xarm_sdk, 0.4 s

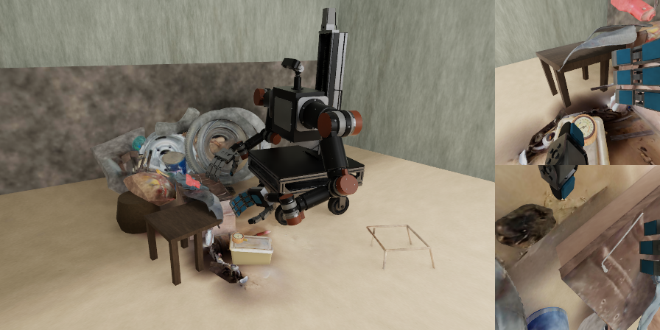R 376 -288 198, 11 -19 -98, -97 -23 -6, 127, tips -102 -39 148, -158 -192 133, -124 -204 134, -96 -223 130. L 460 367 224, 85 27 -45, 38 -91 18, 73, tips -102 56 141, -118 146 144, -88 158 142, -59 170 138. Camera 943 1739 1035, -32 -88 -34, -94 34 0
right.set_servo_cartesian([376.3, -288.2, 198.2, -176.2, -12.1, -77.2])
right.set_gripper_position(761)
right.move_thumb(-101.7, -39.2, 148.2)
right.move_index(-157.6, -192.4, 132.6)
right.move_middle(-124.3, -204.4, 133.6)
right.move_ring(-96.3, -223.4, 130.4)
left.set_servo_cartesian([460.3, 367.2, 224.4, 158.7, -61.2, 41.9])
left.set_gripper_position(428)
left.move_thumb(-101.7, 55.6, 140.9)
left.move_index(-118.3, 145.6, 143.7)
left.move_middle(-88.3, 157.9, 141.8)
left.move_ring(-58.6, 169.9, 137.9)

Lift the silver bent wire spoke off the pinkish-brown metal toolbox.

right.set_servo_cartesian([374.2, -283.0, 197.1, -176.2, -12.1, -78.5])
right.set_gripper_position(774)
right.move_thumb(-102.2, -39.5, 148.1)
right.move_index(-157.8, -192.6, 132.5)
right.move_middle(-123.9, -203.8, 133.9)
right.move_ring(-96.4, -223.5, 130.4)
left.set_servo_cartesian([460.5, 367.3, 224.2, 158.6, -61.2, 41.9])
left.set_gripper_position(440)
left.move_thumb(-101.0, 56.0, 140.7)
left.move_index(-117.9, 145.0, 143.6)
left.move_middle(-88.2, 157.7, 141.8)
left.move_ring(-58.6, 169.8, 137.9)
